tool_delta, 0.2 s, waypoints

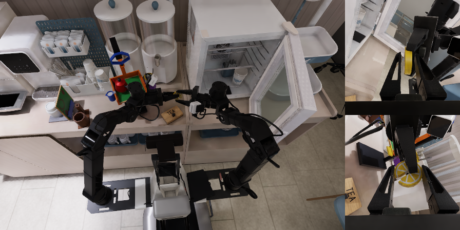R 17 657 493, -96 8 28, 7 -87 49, 40. L 6 655 501, 99 -3 15, 11 -49 -87, 19. Camera 917, -1 86 52, 100 2 0

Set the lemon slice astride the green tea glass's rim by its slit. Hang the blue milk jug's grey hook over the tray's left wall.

R500500500500500500460 L501499500500500500481
